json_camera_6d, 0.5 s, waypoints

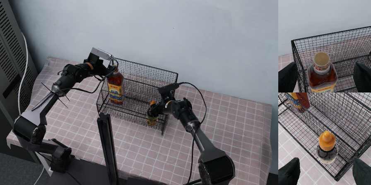R 89 62 1217, -29 3 96, 91 -30 28, 66. L -140 -120 1218, 46 -21 86, 83 43 -35, 66. Camera 1223, 0 -64 -77
{"right": {"position": [0.089, 0.062, 1.217], "rotation": [-0.296, -0.953, -0.058, 0.910, -0.300, 0.285], "gripper": 0.066}, "left": {"position": [-0.140, -0.120, 1.218], "rotation": [0.296, -0.879, -0.374, 0.835, 0.428, -0.347], "gripper": 0.066}}

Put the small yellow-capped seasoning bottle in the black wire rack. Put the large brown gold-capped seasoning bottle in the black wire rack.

{"right": {"position": [0.091, 0.059, 1.213], "rotation": [-0.294, -0.954, -0.062, 0.913, -0.299, 0.276], "gripper": 0.066}, "left": {"position": [-0.144, -0.121, 1.217], "rotation": [0.290, -0.884, -0.367, 0.842, 0.418, -0.341], "gripper": 0.066}}
